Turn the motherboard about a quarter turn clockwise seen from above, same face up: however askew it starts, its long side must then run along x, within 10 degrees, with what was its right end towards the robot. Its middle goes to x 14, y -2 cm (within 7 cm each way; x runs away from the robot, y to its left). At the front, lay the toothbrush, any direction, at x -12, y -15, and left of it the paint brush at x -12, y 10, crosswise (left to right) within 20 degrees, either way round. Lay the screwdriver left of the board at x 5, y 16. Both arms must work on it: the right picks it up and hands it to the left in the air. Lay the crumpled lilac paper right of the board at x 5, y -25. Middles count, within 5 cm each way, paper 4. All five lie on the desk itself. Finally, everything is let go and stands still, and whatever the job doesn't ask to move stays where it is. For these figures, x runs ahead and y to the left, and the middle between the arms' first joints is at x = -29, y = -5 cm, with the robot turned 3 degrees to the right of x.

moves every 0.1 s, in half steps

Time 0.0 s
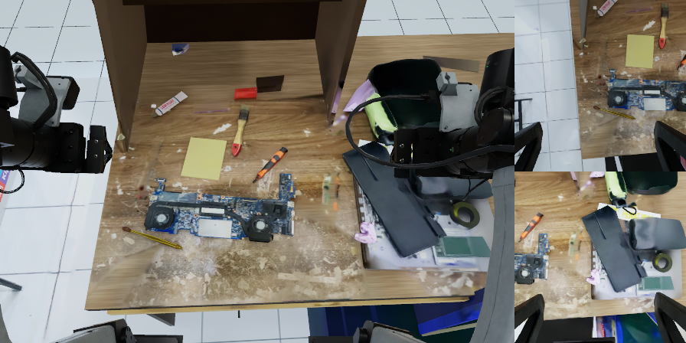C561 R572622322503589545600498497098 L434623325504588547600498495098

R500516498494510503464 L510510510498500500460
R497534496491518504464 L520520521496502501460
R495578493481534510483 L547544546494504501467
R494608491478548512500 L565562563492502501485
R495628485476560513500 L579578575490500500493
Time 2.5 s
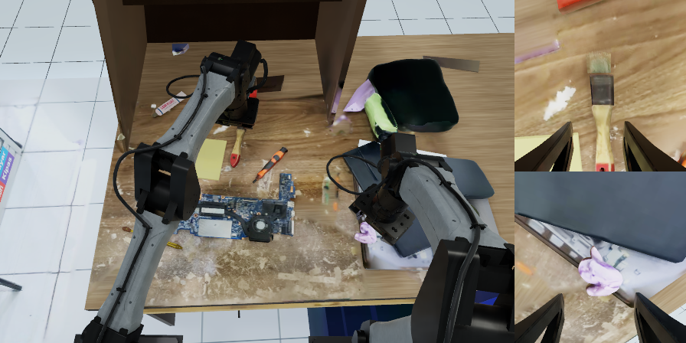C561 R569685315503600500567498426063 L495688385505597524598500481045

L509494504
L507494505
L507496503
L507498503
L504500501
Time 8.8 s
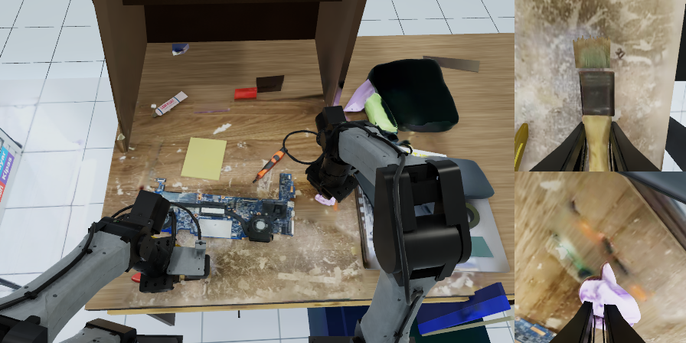C561 R548697339502600502567500426010 L464697293524597498505497400022

R500514490 L506500511503504493490
R501506496 L506502509503504493490
L506500509503502493490
L506500511505502493490
L506502509503502493490
R502498500 L506498509503502493490
R502496500 L506496509503502493490
R502494500500500498514 L506494509503502493514
R502494500500500498513 L506494509503502493513
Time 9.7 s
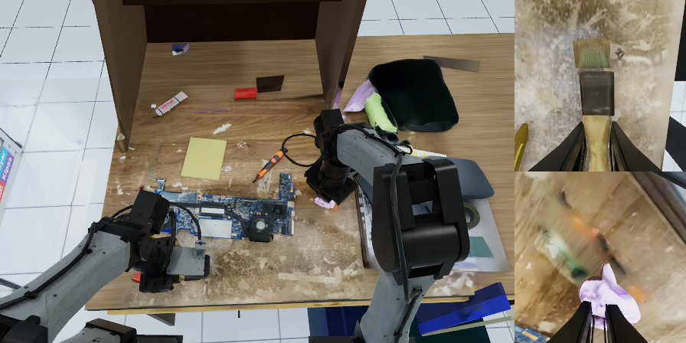C561 R548698338503600500567498426017 L464697292525597498505496400028

R500492502500500498523 L506492511503502493524
R501492504502500500513 L505492513505502495514
R499474514502500500506 L507482517505502495506
R498456521 L511472524505502495500
R475418541 L512446534507502495500
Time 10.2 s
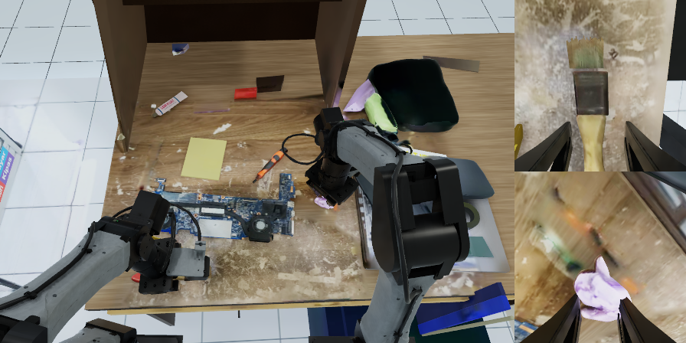C561 R547695337504600497567495426034 L464696291524597495504493400047

R454390559508500501500 L513420546509502494500
R412412575514496499500 L506410568516512501500
R387448582516494497500 L496410580520524507500
R374482576513490494500 L484438590520544521479
R377490572512488490500 L475464596520560533479
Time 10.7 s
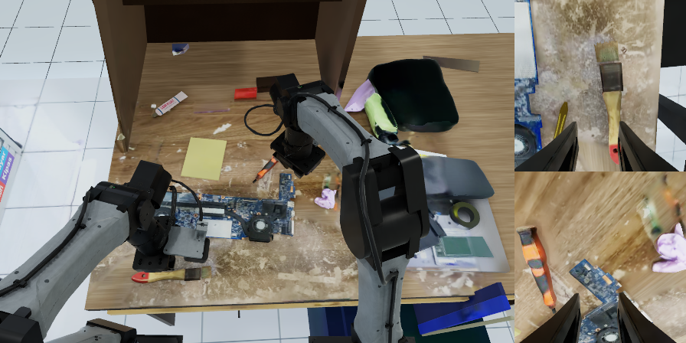C561 R526684350506600502573497432034 L463684299516598493493494400032

R400496565515490491500 L474492582518560533490
R420502560517492491500 L479506565518556529500
R459510540511498494500 L489508549515538517500
R486514525508502497500 L496502543516524507500
R501504518506504499500 L503494536513514502500
